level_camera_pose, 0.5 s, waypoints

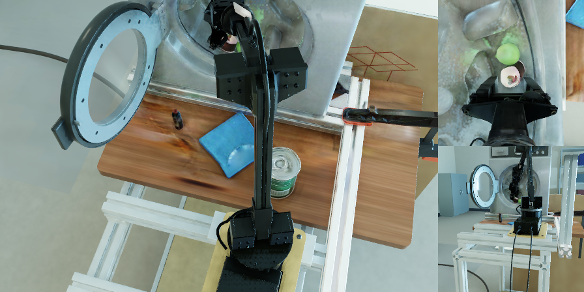R 5 719 674, -6 89 46, -50 37 -78, 42. Camera 864, 0 86 50, 100 1 0
R501680419494589546450537422042

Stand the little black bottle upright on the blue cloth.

R493676398491593535453527416042
